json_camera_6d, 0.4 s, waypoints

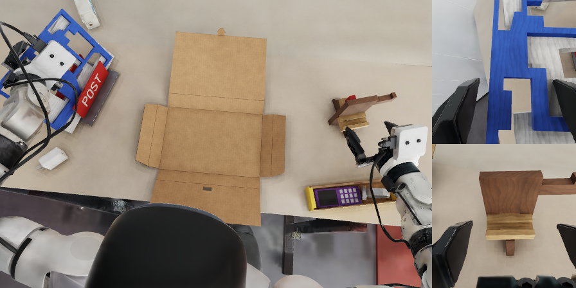R 313 -31 626, -18 -72 67, 98 -19 6, 79. L -363 -179 629, -26 -67 69, 51 51 69, 65. Camera 684, 0 -29 -96
{"right": {"position": [0.313, -0.031, 0.626], "rotation": [-0.082, -0.667, -0.741, 0.980, -0.189, 0.062], "gripper": 0.079}, "left": {"position": [-0.363, -0.179, 0.629], "rotation": [0.820, -0.532, -0.213, 0.512, 0.513, 0.689], "gripper": 0.065}}

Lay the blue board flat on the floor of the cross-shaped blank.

{"right": {"position": [0.313, -0.031, 0.626], "rotation": [-0.082, -0.667, -0.741, 0.980, -0.189, 0.061], "gripper": 0.081}, "left": {"position": [-0.366, -0.177, 0.632], "rotation": [0.818, -0.538, -0.204, 0.512, 0.519, 0.685], "gripper": 0.062}}
